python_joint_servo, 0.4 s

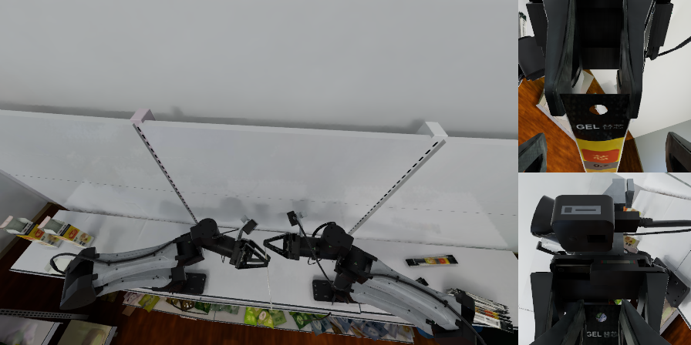R joints 60 36 30 2 -25 63, 77 -28 296, 8 99 -7, 42 -10 -90, 24. L joints -64 54 28 24 41 -65, 33 -18 278, -27 -96 -2, -40 9 91, 77. Camera -121 -12 882, 62 3 -78, 5 -100 0
right.servo_j([1.055, 0.632, 0.520, 0.037, -0.440, 1.106])
right.gripper.move(0.024)
left.servo_j([-1.122, 0.934, 0.486, 0.421, 0.723, -1.126])
left.gripper.move(0.077)

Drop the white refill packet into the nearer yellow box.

right.gripper.move(0.020)
left.servo_j([-1.130, 0.942, 0.483, 0.429, 0.682, -1.122])
left.gripper.move(0.078)
